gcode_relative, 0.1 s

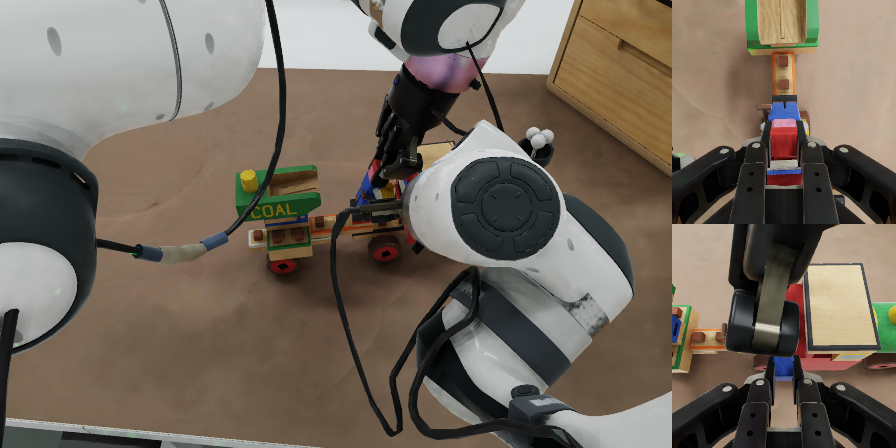R 436 -43 172, 63 13 -77, 20 -98 0, 17. L 492 4 175, -6 34 -94, 99 17 0, 23. Camera -7 -2 703, 61 9 -79, 9 -100 -4

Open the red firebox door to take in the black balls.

T1 G91 G1 X-0.7 Y0.0 Z-2.0 A-0.1 B0.3 C0.1 S0.0
T2 G91 G1 X0.0 Y-0.3 Z-0.2 A0.4 B0.3 C0.0 S0.0
